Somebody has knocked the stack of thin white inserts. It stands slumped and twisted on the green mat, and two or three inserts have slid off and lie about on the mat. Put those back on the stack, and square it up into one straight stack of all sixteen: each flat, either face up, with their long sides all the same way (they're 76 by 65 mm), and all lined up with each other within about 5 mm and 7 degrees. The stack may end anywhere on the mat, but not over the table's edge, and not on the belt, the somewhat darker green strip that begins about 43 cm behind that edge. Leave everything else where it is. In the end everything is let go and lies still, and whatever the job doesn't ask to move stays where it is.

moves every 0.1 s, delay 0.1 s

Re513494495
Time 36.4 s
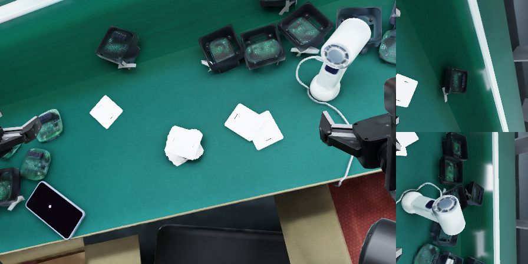C569 R533637300483558580598500520107e522627183 L370639311525559577595500470107e362626193

Re525487489
R504501498e531483487
R504502498e531481488
R504502498e530480489
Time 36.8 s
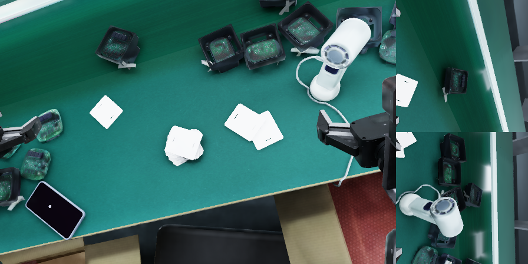C569 R532636301483557580598501520107e530623180 L370639311525559577595500470107e362626193

R503502498e529478490
R506502499e533474490
R507501499e535470490
R506501499e536467491
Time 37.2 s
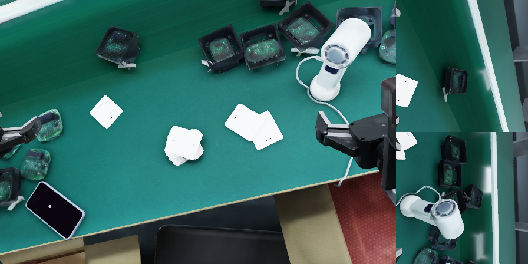C569 R532637300481557580598502521107e539617177 L370639311525559577595500470107e362626193

R503500499e536465493
R502501499e535463495
R502500500e534462498
Re533461500
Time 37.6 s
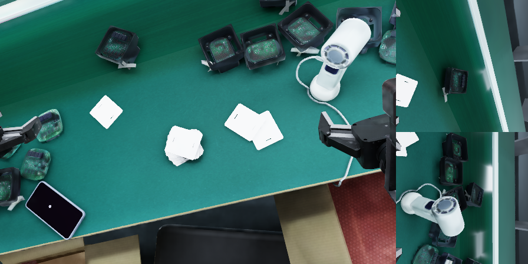C569 R533637300483558580598500521107e550606175 L370639311525559577595500470107e362626193

Re532459502
Re531458504
Re529458507
Re527458510
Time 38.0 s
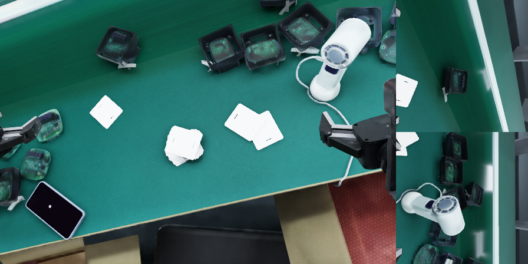C569 R533637300483558580598500521107e559595175 L370639311525559577595500470107e362626193

hold
hold
R498499502
R499499502
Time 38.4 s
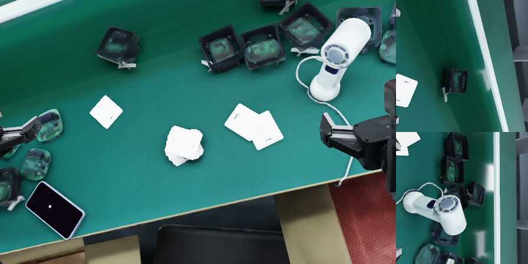C569 R534637300483559579598500521107e564588176 L370639311525559577595500470107e362626193

hold
hold
R488506503495496497468
R477512505490492493468
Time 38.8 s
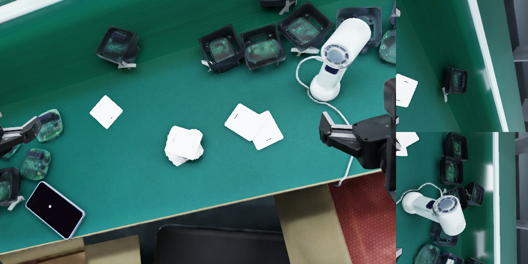C569 R533638300483560579598500521104e567584181 L370639311525559577595500470107e362626193

R458522509482484488474
R447521510482480490492
R468518510486484488500
R477525507483487485500
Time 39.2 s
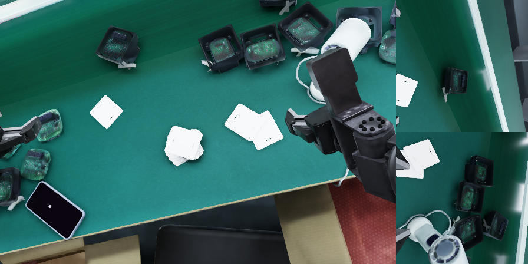C569 R516645303477577560591496540075e576567212 L370639311525559577595500470107e362626193

R479525503485489487500
R457528507482483487500
R447538507475479484500e421485604
R437539515475475483500
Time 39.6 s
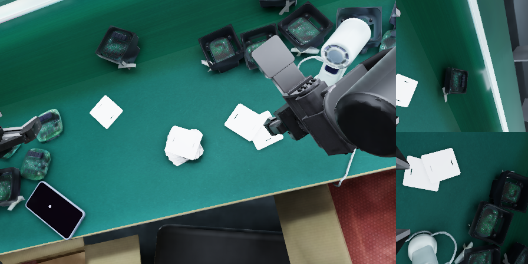C569 R505656305485593533581492559075e561542253 L370639311525559577595500470107e362626193

R445538511479480486500
R456535510483485489500
R474527506489491493500
R486519504495496496500
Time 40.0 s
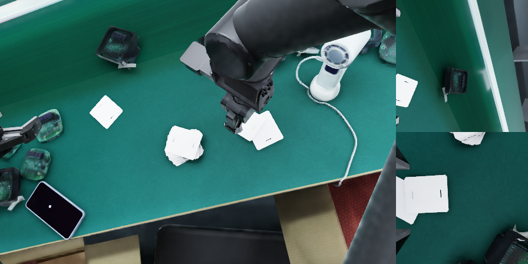C569 R486669309498600503562499579075e527545280 L370639311525559577595500470107e362626193

R496510500e496513503
R498504500e504508500
R498501500
hold
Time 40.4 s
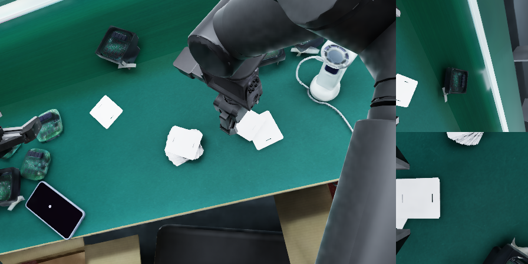C569 R484673310501600499560500580075e521550283 L370639311525559577595500470107e362626193

hold
hold
R499510500
R499520500
R499525498
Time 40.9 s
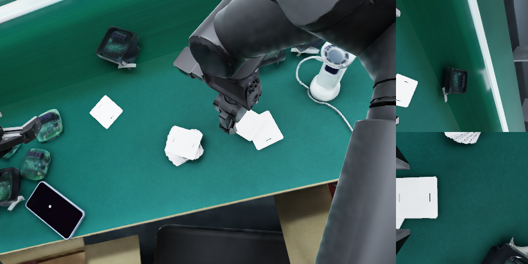C569 R483675310500600500560500580075e522552283 L370639311525559577595500470107e362626193

R499526497e503526500
R499520498e506523499
R498514497
R499507499
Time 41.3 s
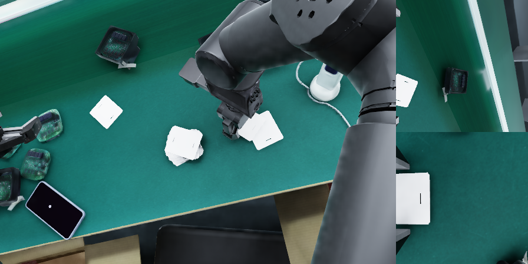C569 R483683309501600500560500580075e522560284 L370639311525559577595500470107e362626193

R500504500
R499502500501500501492
R499501500501500501492e507507498
R500500499500500500485e506506498
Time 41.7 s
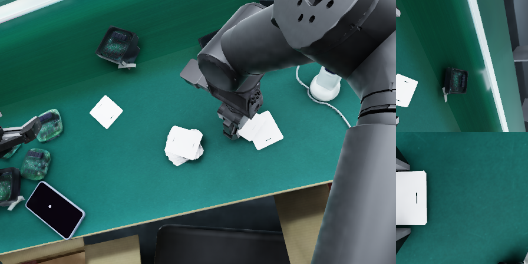C569 R483685310500600501560499580071e522562283 L370639311525559577595500470107e362626193

R498500498499500500489
R498500500500500500493
R499501500500500500494
R500500500500500500494
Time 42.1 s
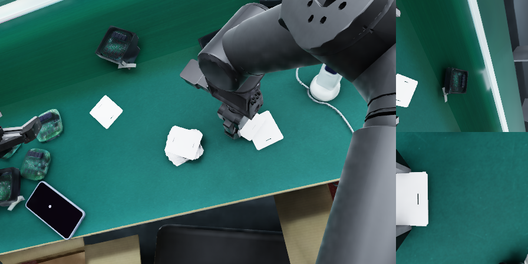C569 R483685310500600500560500580065e523562283 L370639311525559577595500470107e362626193

R500500500500500500504
R500494499
R500487499
R500468500
R500454501
R499467504
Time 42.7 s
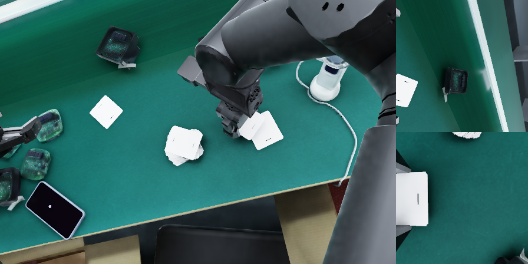C569 R483677309500600500560500580065e525559283 L370639311525559577595500470107e362626193

R499487503e506496498
Re504504499
hold
hold
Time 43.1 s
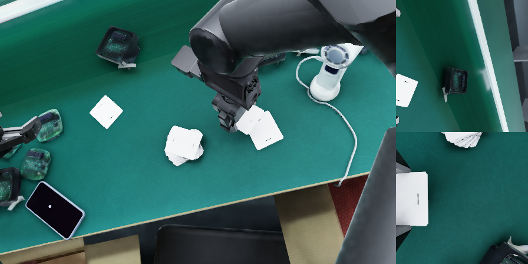C569 R483671310500600500560500580065e527554282 L370639311525559577595500470107e362626193

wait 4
R490499496500498500500
R480497492500495500500
R460499485499491501500
R447501481499488500500
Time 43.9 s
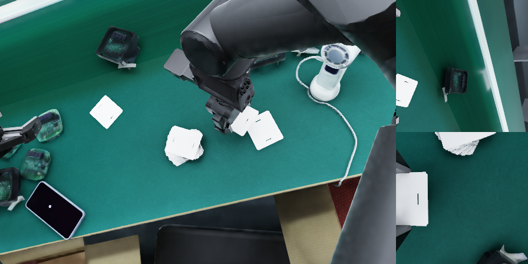C569 R478671308500600501557499582065e524555283 L370639311525559577595500470107e362626193

R441506478499486500500
R442508479500487500500e463523506
R451512483500489500500e470529503
R456514484499491502500
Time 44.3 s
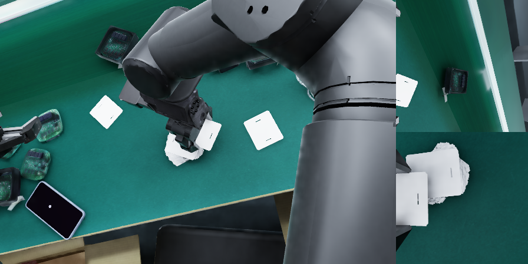C569 R459672301501600501542499591065e511559285 L370639311525559577595500470107e362626193

R474513489499495501500
R487511494
R495507500e500516498
R497503500e503513499
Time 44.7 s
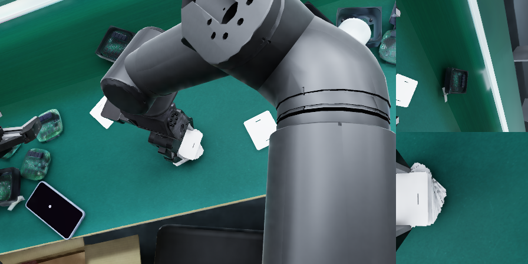C569 R448677297500600500535500594065e503566286 L370639311525559577595500470107e362626193

R497501498
hold
hold
hold
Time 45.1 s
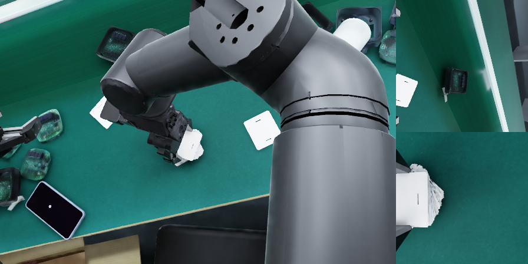C569 R447678297500600500535500594065e503569285 L370639311525559577595500470107e361625193

R500500500500499500514 L503503501499506503467
R500499500500499500514 L505507503498512507467
R500498500500500500511 L508514505496521513474
R500497500e507511498 L511519506495528517492
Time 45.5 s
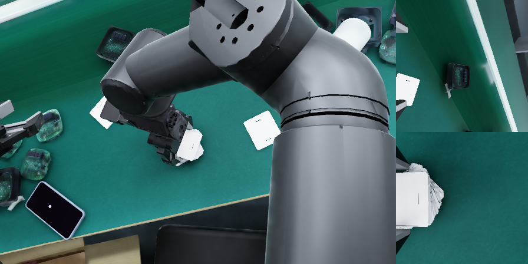C569 R447678297500600500534500594074e503569285 L371640312528560575593503462081e357624193

R506489501500503500500e516508498 L512522506495530519500
R510482500499506501500 L512523505494530519500
R531480504500515501500 L512523505494531519500
R549483508501523500500 L510521508495531519500
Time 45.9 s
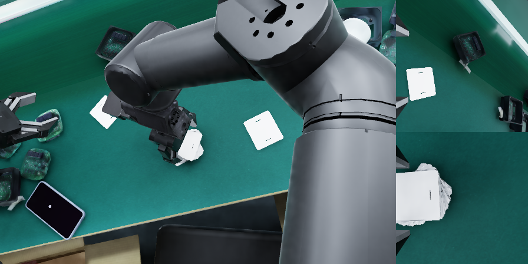C569 R451673297500600500542500591077e511570284 L377648315540575553562521424074e334608206

R562492510500528500500 L510522508495531519500
R561498509500528500500 L510522508495531519500
R562505508500528500500 L510521508495530519500
R560509506500528500500 L510521509495530519500
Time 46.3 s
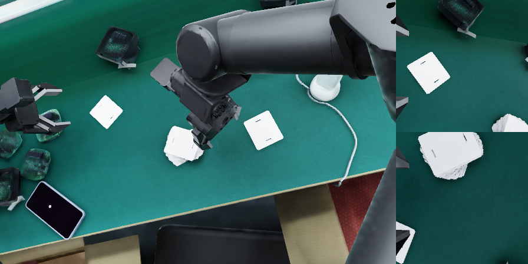C569 R474670301500600501573500568077e533568279 L382657317537588530517525405074e324595226

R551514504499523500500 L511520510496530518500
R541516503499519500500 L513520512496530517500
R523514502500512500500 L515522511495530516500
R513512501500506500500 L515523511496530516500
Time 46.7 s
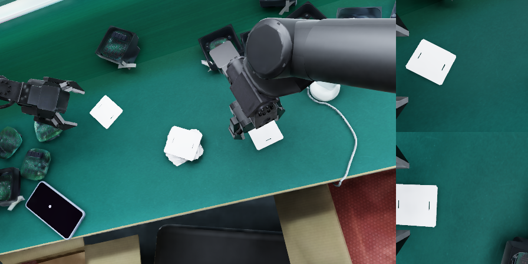C569 R493675304500600500590500543077e547570271 L385666320520597510468516406074e330598242

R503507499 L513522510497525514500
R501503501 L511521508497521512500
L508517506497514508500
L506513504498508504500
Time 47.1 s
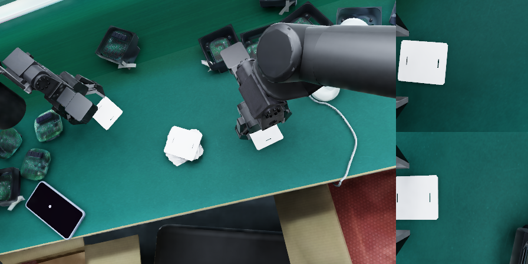C569 R495677303500600500592500540077e548572270 L389675323503600501437502422074e339603253

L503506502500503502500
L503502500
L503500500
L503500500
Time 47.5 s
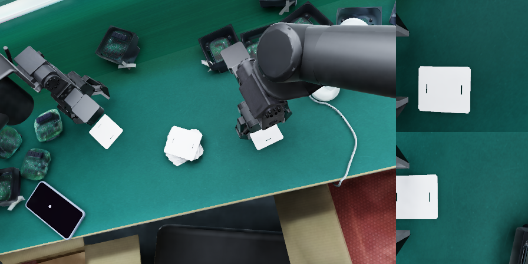C569 R495677304500600500592500540077e548572270 L389677324499600500434500425074e342604256

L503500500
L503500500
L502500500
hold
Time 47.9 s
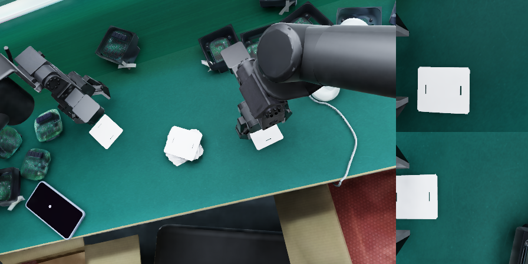C569 R495677304500600500592500540077e548572270 L389677324500600500434500425074e342604256

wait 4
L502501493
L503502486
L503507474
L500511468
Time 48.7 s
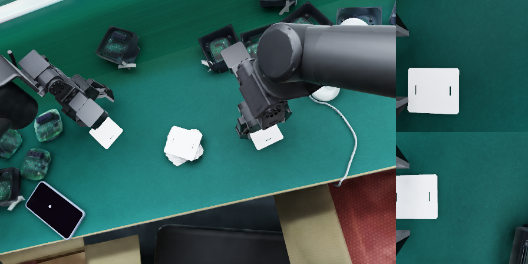C569 R495677304500600500592500540077e548572270 L392678320501600501433501426074e341605254

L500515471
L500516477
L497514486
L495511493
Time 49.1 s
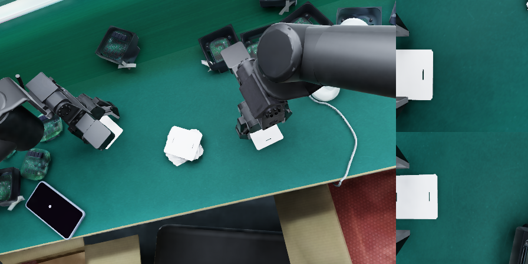C569 R495677304500600500592500540077e548572270 L394683311501600501433501426074e339607249

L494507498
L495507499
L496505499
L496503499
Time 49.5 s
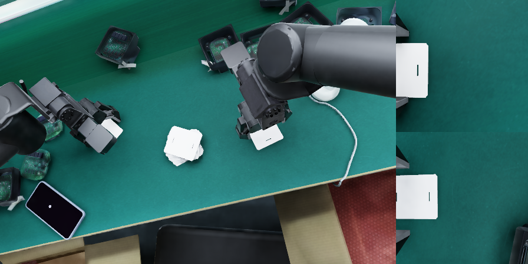C569 R495677304500600500592500540077e548572270 L393685310500600501433501425074e339607248

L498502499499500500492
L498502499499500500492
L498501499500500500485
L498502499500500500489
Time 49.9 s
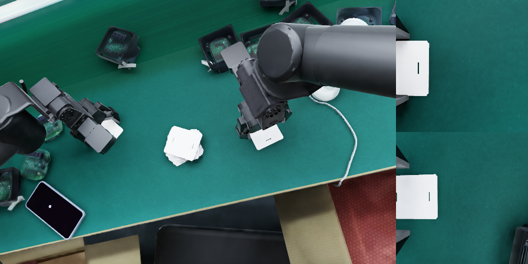C569 R495677304500600500592500540077e548572270 L393686310500600500433500425069e339607248

L498502498500500500492
L498503498500500500493
L498503498499500500493
L497503498499500500493
L497496498
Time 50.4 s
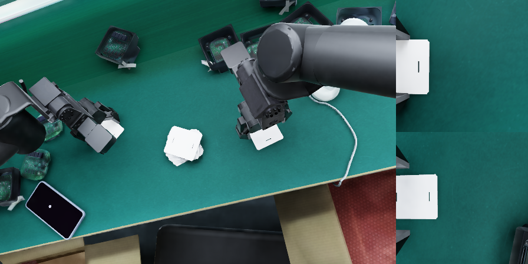C569 R495677304500600500592500540077e548572270 L393685310500600501433501426065e339607248

L497489498
L497470499
L494455501
L495468503
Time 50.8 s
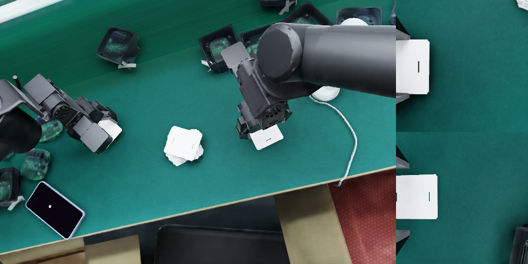C569 R495677304500600500592500540077e548572270 L394681309501600498433500426065e338606248

L495488504
L494500501
L494500500
L494500500
L494500500
